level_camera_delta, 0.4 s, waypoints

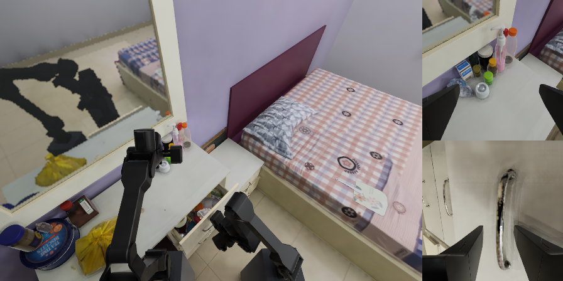R 16 1015 303, -60 65 47, -47 -76 46, 33. L -197 596 450, -3 64 77, 100 0 4, 86. Camera 885, 0 77 64, 100 0 0

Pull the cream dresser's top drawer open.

R502495497499500499499 L500500500500500500500
